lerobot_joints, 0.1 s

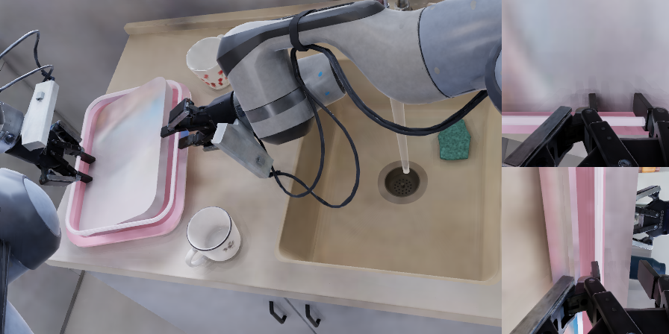R joints -1 77 60 -76 56 168 -39, 648 282 88, 20 93 -31, 5 30 95, 45. L joints 14 51 12 -73 -29 110 -47, 678 494 46, -5 -35 -94, -99 15 -1, 43. Camera 7 -13 856, 55 17 -81, -16 -94 -31
{"right_j1.pos": -0.7, "right_j2.pos": 77.1, "right_j3.pos": 60.0, "right_j4.pos": -76.2, "right_j5.pos": 56.3, "right_j6.pos": 168.4, "right_j7.pos": -39.2, "right_grip.pos": 51, "left_j1.pos": 13.6, "left_j2.pos": 51.5, "left_j3.pos": 11.6, "left_j4.pos": -72.5, "left_j5.pos": -28.6, "left_j6.pos": 110.5, "left_j7.pos": -46.5, "left_grip.pos": 48}

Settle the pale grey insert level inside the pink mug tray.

{"right_j1.pos": 0.8, "right_j2.pos": 80.2, "right_j3.pos": 62.9, "right_j4.pos": -73.4, "right_j5.pos": 57.9, "right_j6.pos": 172.3, "right_j7.pos": -43.3, "right_grip.pos": 51, "left_j1.pos": 13.8, "left_j2.pos": 54.9, "left_j3.pos": 11.6, "left_j4.pos": -70.6, "left_j5.pos": -28.0, "left_j6.pos": 110.6, "left_j7.pos": -46.0, "left_grip.pos": 48}
